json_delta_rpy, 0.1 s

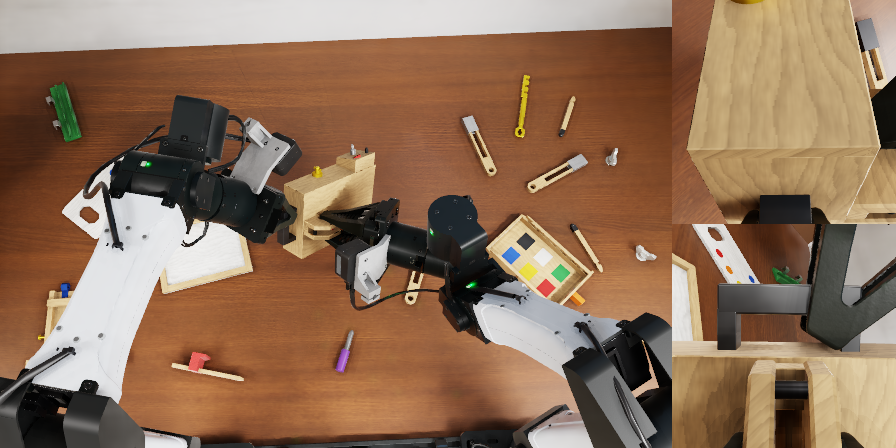R 311 28 173, 39 90 -20, 61 -9 79, 27. L 320 87 193, 15 -57 -81, -59 -71 39, 14. Camera 27 32 896, 37 -2 -93, -5 -100 0

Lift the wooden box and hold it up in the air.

{"right": {"position": {"x": 0.0, "y": -0.3, "z": -0.1}, "grip": 0.51}, "left": {"grip": 0.00}}
